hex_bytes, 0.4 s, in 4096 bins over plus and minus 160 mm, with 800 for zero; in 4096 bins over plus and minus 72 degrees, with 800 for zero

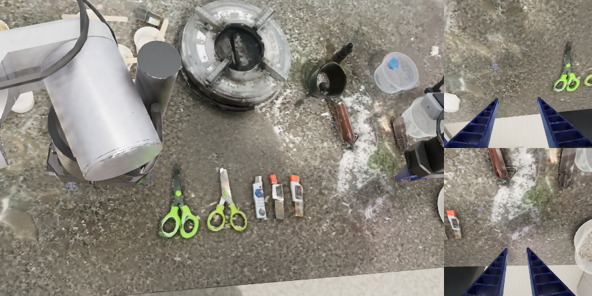R 493 596 159, 0 100 0, 100 0 10, 30. L -27 595 124, 0 100 1, 100 0 -4, 61. Camera 717, 24 93 29, 97 -25 0

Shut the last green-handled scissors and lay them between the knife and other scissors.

800800800800800800B407EE7018048018007FD68B
